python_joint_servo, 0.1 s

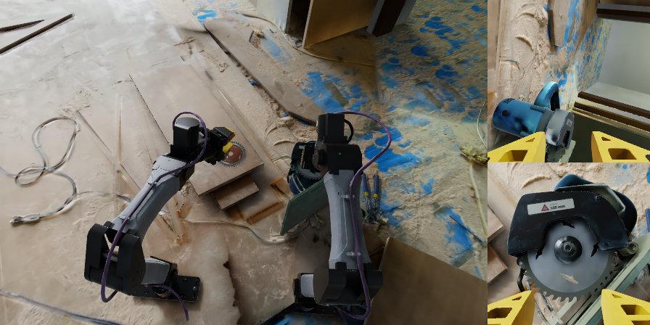R joints 3 78 92 -70 5 6, 322 -209 273, 56 -6 -83, -9 -100 1, 43. L joints -13 76 59 -9 25 -84, 382 51 264, 70 -60 -39, 36 -17 92, 27. Camera -166 -29 956, 56 4 -83, 8 -100 1
right.servo_j([0.047, 1.366, 1.605, -1.220, 0.085, 0.106])
right.gripper.move(0.043)
left.servo_j([-0.225, 1.323, 1.037, -0.159, 0.442, -1.473])
left.gripper.move(0.027)

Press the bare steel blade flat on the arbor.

finish()
